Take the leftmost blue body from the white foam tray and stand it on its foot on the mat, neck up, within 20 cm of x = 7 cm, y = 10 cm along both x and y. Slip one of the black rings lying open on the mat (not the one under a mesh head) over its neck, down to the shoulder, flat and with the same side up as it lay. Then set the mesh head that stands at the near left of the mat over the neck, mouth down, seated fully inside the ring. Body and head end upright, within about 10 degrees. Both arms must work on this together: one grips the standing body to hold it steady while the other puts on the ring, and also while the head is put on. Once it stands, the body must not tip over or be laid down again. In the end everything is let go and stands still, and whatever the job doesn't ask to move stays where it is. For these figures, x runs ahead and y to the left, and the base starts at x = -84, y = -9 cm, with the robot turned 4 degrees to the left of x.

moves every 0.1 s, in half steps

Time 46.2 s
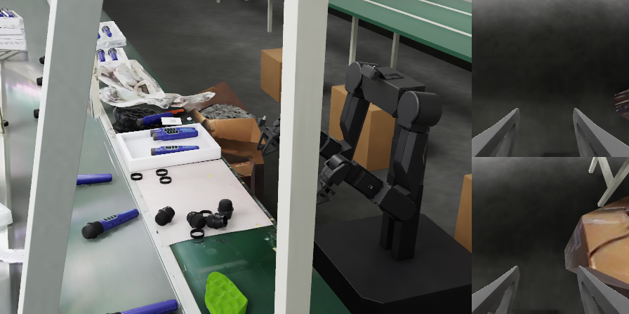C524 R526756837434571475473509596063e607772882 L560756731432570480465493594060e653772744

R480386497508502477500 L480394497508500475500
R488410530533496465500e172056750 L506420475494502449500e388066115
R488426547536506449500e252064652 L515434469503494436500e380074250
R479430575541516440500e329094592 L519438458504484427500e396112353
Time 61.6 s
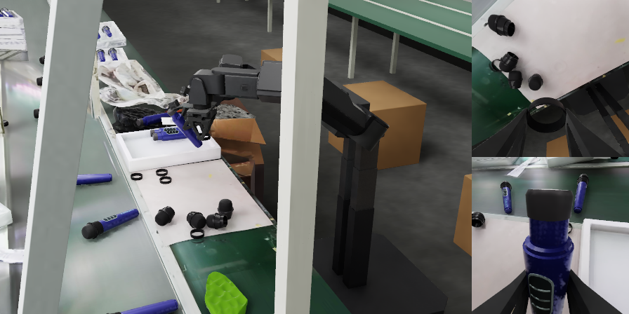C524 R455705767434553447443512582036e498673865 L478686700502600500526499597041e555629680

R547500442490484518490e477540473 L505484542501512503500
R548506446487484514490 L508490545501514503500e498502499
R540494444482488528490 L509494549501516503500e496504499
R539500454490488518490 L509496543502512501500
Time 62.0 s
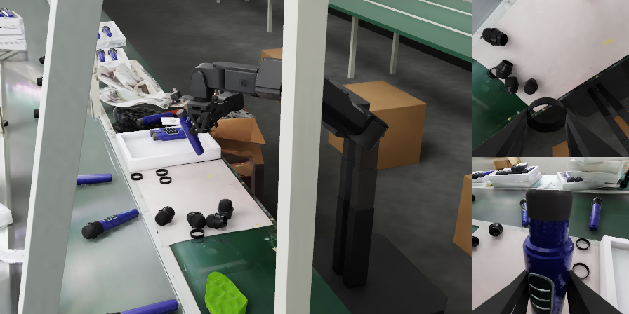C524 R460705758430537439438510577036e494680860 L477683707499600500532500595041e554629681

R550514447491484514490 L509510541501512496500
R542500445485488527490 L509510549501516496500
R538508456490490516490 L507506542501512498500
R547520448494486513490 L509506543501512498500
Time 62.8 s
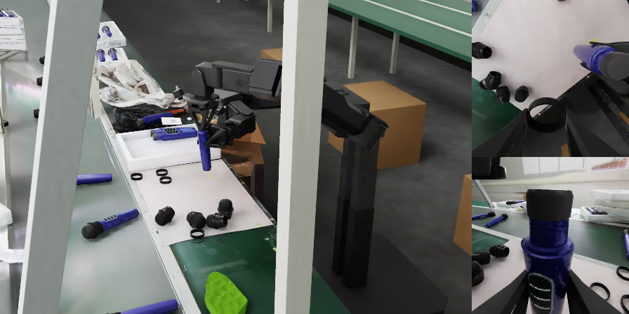C524 R475709738434503425425502566036e487696842 L477685720500600500544500590041e549630685

R520546473493494515490 L509506560501520498500
R505560485 L507510559501518498500
R496546494 L508510558501516498500
R492528497 L509508560501518498500
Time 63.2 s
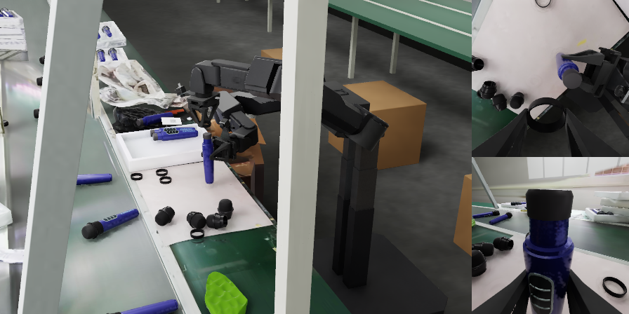C524 R478718736436500423423501564036e487704839 L477687730500600500553500585041e546631690

R495514496 L508510558501520498500
R495512496 L507514553501520498500
R497514497 L505528535502512501500
R497510497 L505532516
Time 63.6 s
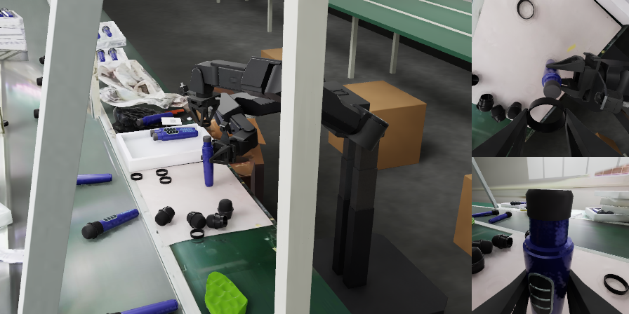C524 R477721736436500424424501564036e488706839 L477691738499600500560500580041e543632694

R495506496 L511534504
R495508496 L511528504
R494508498 L510518501
R494508498 L509514497
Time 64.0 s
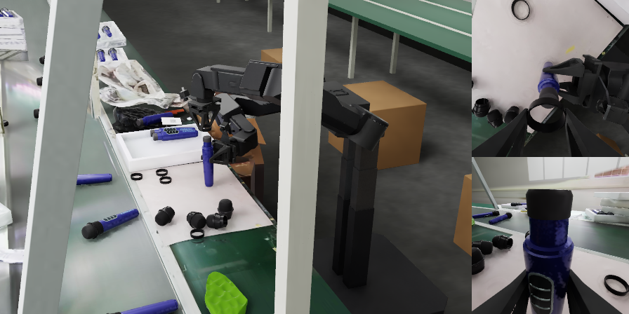C524 R477721736436499423423501564036e488706839 L477695739499600501561500579041e542633693

R494508498 L508516496
R494508498 L509520497
R496508499 L510520495
R496508499 L511518493
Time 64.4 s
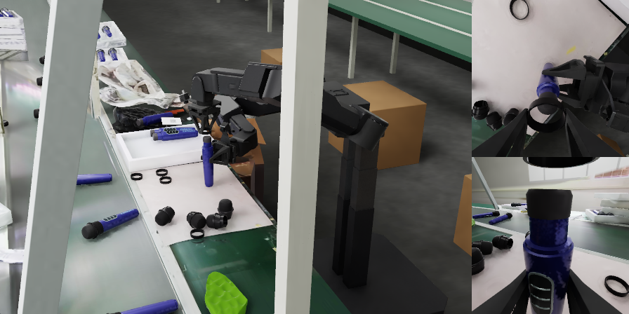C524 R477721735436498423423501564036e488706839 L477697740499600501562500579041e541634693

R496506499 L509516492
R496506501 L509510492
R496506501 L509504492
R497506503 L508502494
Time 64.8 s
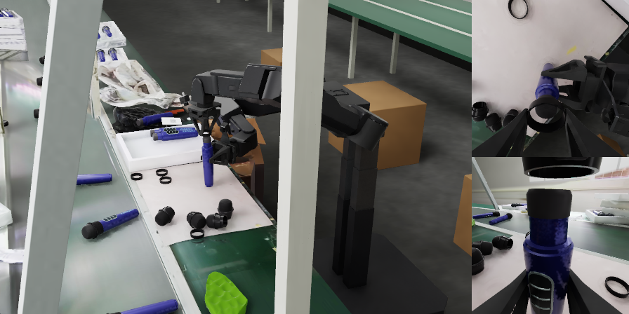C524 R477721735436498423423501564036e488706839 L477699739500600500562500579041e541635693

R497504501 L508502494
R499504502 L508500494
R499504502 L508502494
R499504502 L504500495
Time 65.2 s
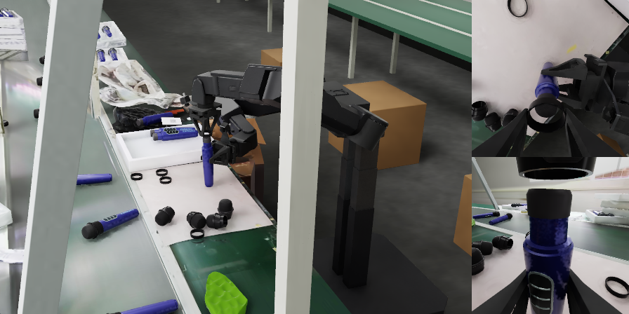C524 R477721735436498423423501564036e488706839 L478699739500600500562500579041e541635692

R499504502
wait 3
L504504499
L506512500
L505518497
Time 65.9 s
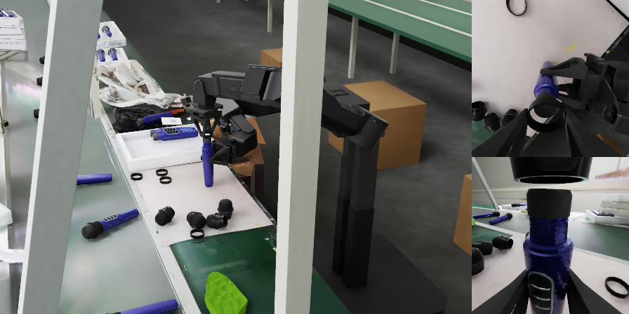C524 R477721735436498423423500564036e488706839 L478700739500600501562500579041e541635692

L503522497
L503526499
L503526499
L502524501
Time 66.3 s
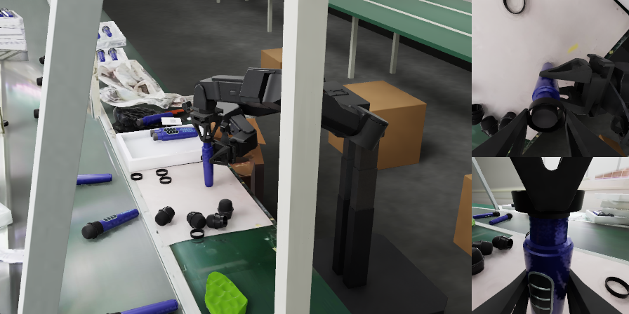C524 R477721735436498423423500564036e488706839 L479704738500600501562500579041e540636691

L500522500
L500516500
L500516500
L499518502
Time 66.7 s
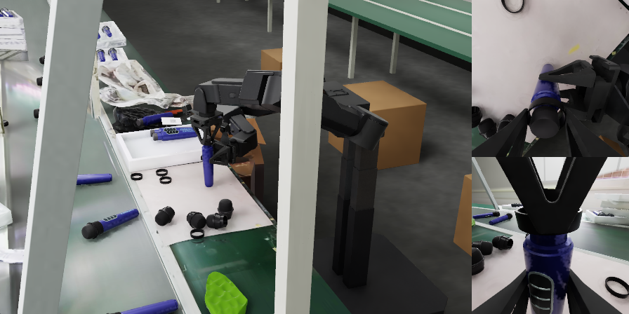C524 R477721735436498423423500564036e488706839 L479707738500600501562500579041e540638691

L499516502
L499514502
L499510502
L499508502e492512497
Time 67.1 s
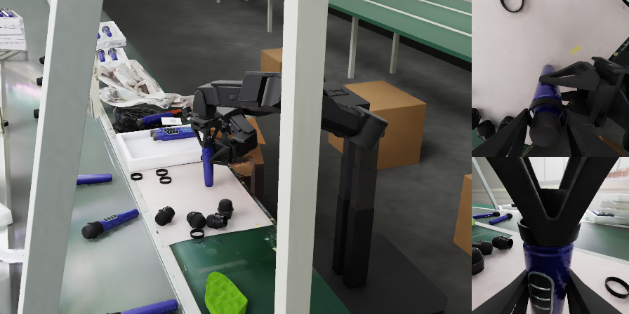C524 R477721735436498423423500564036e488706839 L478709738500600500562500579041e539639691

L499506502e492512497
L502506507
L500498506
L501496504
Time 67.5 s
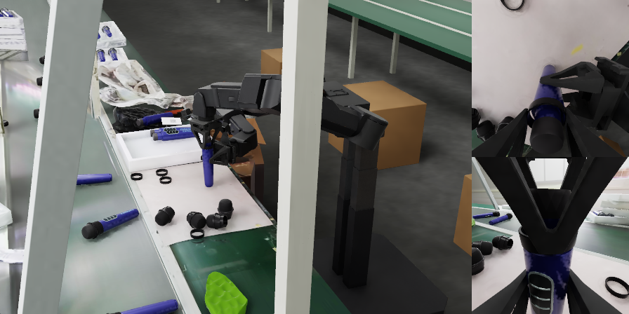C524 R477721735436498423423500564036e488706839 L478710738500600500562500579041e538640690

L501498504
hold
hold
hold
L500500500501502498526
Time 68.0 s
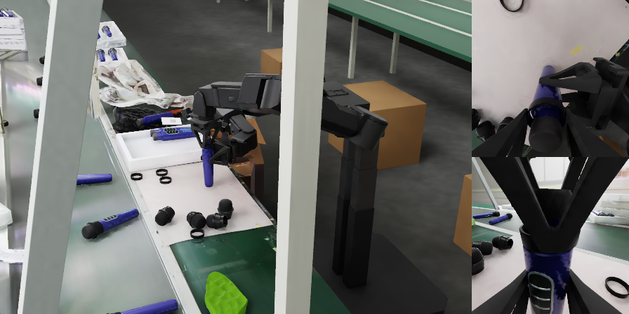C524 R477721735436498423423500564036e488706839 L478710738500600500562500579045e538640690

L500500500501502498526
L498500499500500500517
hold
hold
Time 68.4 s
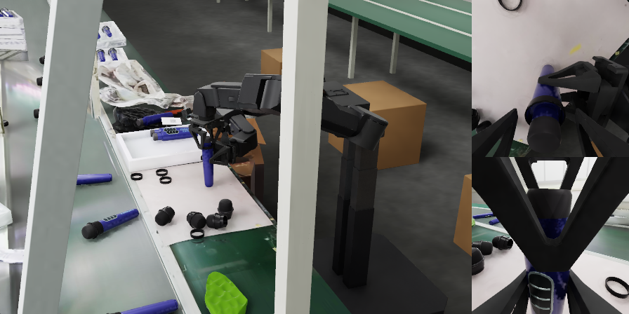C524 R477721735436498423423500564036e488706839 L479710738501600500562500578065e538640690

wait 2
L498480499
L497462501
L494424498
L492394493
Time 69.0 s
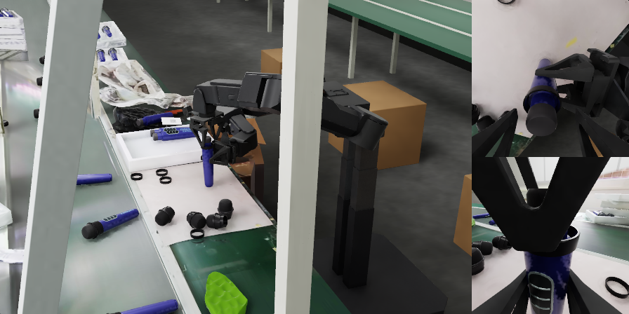C524 R477721735436498423423500564036e488706839 L480704738505600499563497577065e540639689

L496406467501502509500
L503444440501506509500
L514478420501506504500
L520494422499508502500
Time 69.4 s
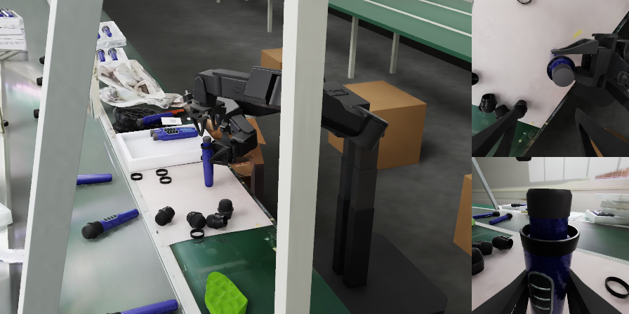C524 R477721735436498423423500564036e488706839 L481694727501600502567498574065e546636682

L526508431497512501500
L526514431497512501500
L527524431498512499500e535496465
L524532434498510499500e531498470
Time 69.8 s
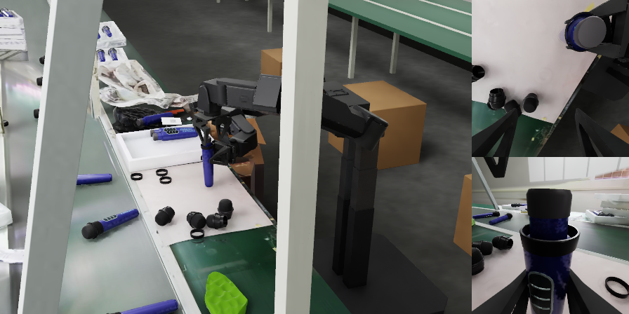C524 R477721735436498423423500564036e488706839 L485699714501600502574498567065e552638673

L525534432494508498500
L521526437497510501500
L522538440500510500500
L522548442501510498500
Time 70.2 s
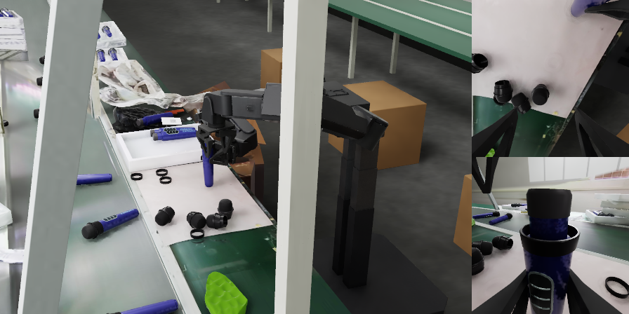C524 R477721735436498423423500564036e488706838 L488703702499600500579501561065e557640666

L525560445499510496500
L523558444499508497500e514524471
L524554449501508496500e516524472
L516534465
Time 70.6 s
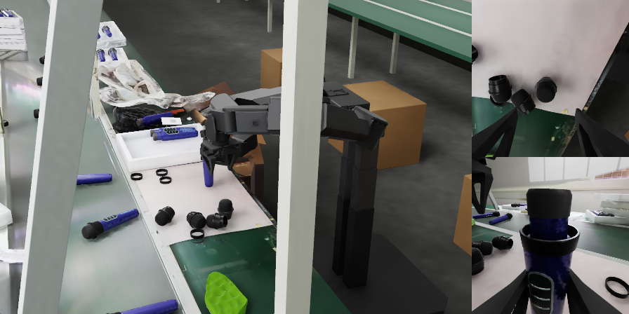C524 R477721735436498423423500564036e488706838 L492713692500600500583500556065e560645660

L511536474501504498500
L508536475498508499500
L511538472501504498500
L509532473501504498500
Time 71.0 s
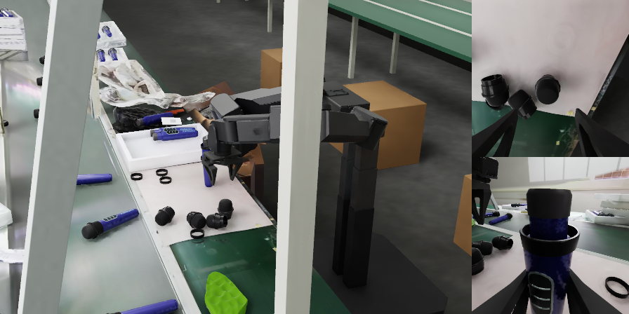C524 R477721735436498423423500564036e488706838 L493719688500600500586500551065e561649657

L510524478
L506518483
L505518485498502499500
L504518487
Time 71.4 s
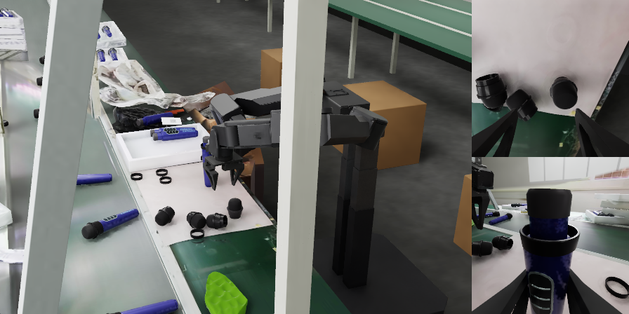C524 R477721735436498423423500564036e488706838 L494722686500600500587500549065e561651656

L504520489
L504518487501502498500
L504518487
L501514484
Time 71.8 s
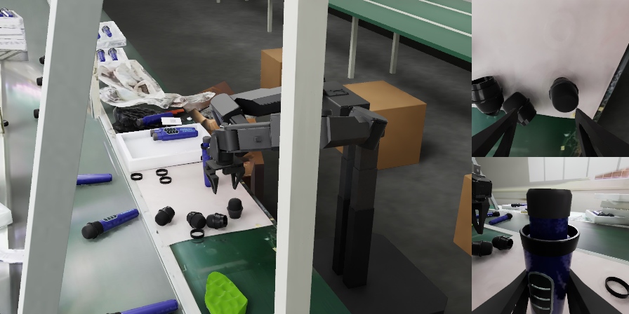C524 R477721735436498423423500564036e488706838 L495725685500600501588499547065e561652655

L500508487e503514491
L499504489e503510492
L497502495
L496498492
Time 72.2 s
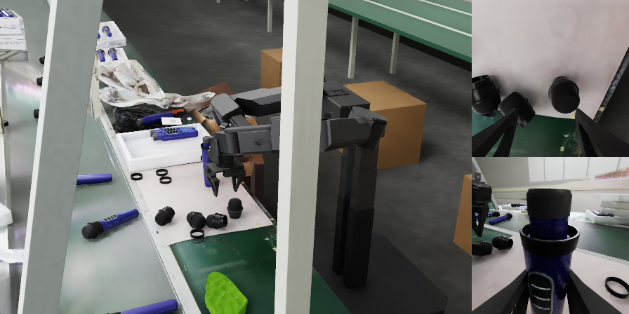C524 R477721735436498423423500564036e488706838 L496727684501600501588499548065e561654654

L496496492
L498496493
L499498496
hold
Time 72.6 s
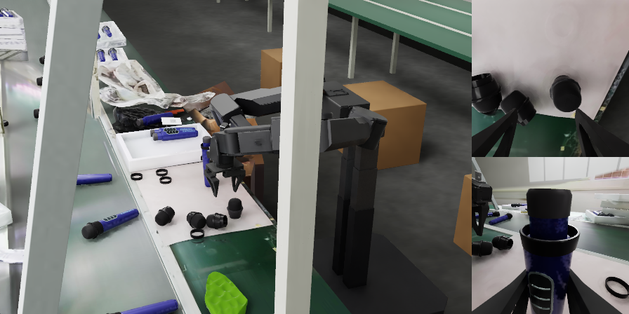C524 R477721735436498423423500564036e488706838 L495727683501600500588499548065e561654654

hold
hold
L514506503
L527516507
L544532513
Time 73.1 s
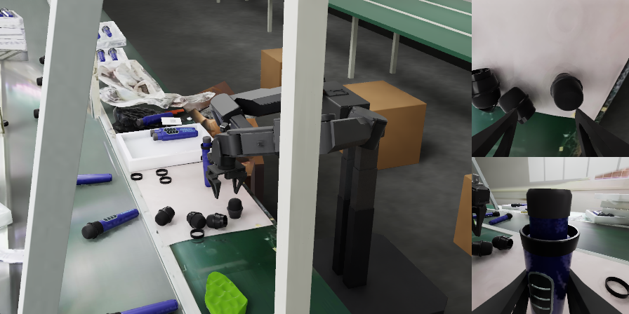C524 R477721735436498423423500564036e488706838 L497728682499600500586501551065e563655652

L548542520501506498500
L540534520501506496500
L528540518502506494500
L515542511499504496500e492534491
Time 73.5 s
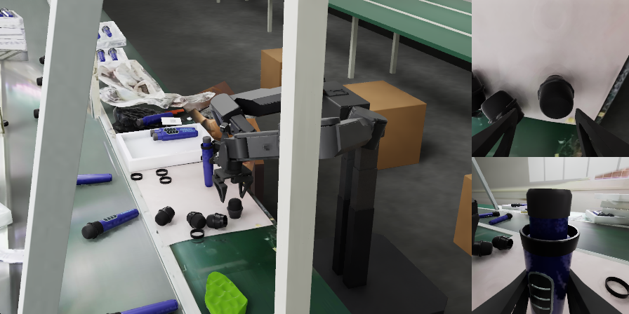C524 R477721735436498423423500564036e488706838 L501733683498600499587502550065e566657650

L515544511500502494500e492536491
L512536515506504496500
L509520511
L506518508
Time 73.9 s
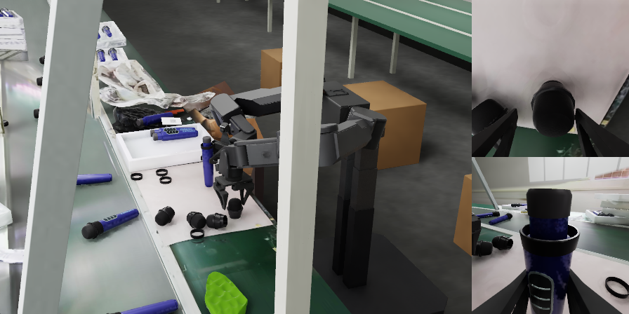C524 R477721735436498423423500564036e488706838 L502738683500600499587501549065e565661649

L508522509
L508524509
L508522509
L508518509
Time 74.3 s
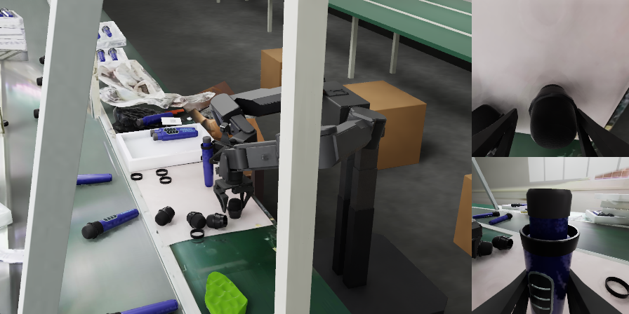C524 R477721735436498423423500564036e488706838 L502741683500600500587500549065e564662649

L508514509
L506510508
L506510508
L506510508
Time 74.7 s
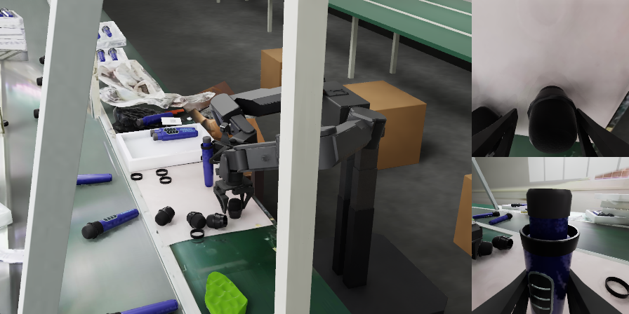C524 R477721735436498423423500564036e488706838 L502742683500600500587500549065e564663649

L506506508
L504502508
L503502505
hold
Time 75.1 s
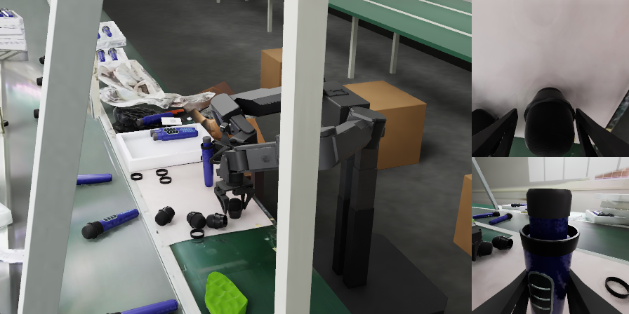C524 R477721735436498423423500564036e488706838 L503742684501600500587499549065e564663649

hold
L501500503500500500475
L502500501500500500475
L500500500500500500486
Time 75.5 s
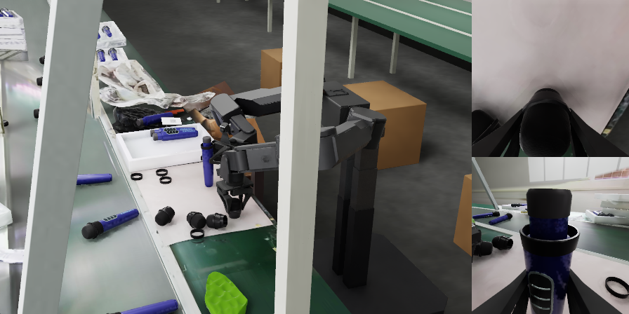C524 R477721735436498423423500564036e488706838 L503742684501600500588499548048e564663649

L500500500500500500494
L500500500500500500494
L498500499500500500493
L498480499
L498460499500498500504
L491422508502494501500
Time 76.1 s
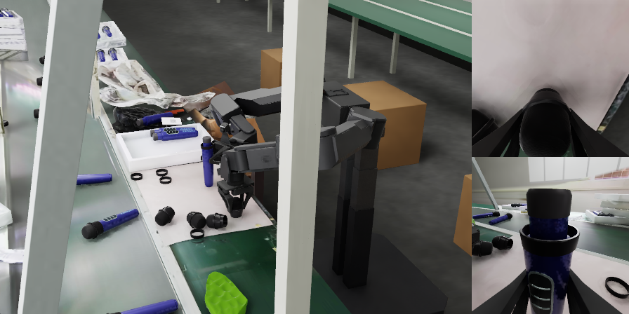C524 R477721735436498423423500564036e488706838 L504740685505600502587495550048e564662649

L482390515503490503490
L473372516504488508490
L473374523504488506504
L468378531503486503500
